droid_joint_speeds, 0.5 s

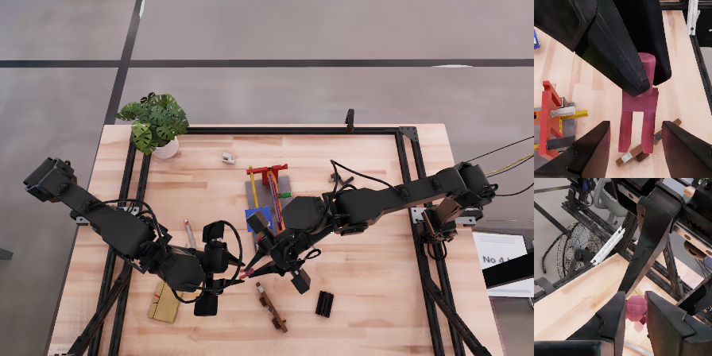R joints 14 101 90 -14 -16 -28, -167 50 309, -46 78 -42, 73 60 32, 10. L joints -31 87 80 -39 -23 -21, -167 77 280, -2 -76 -64, -100 2 0, 30. Camera -303 8 1029, 43 1 -90, 1 -100 -1

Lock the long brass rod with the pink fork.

[0.00, 0.00, 0.00, 0.00, 0.00, 0.00, 1.00, -0.05, -0.09, 0.03, -0.13, -0.04, -0.04, 0.62]
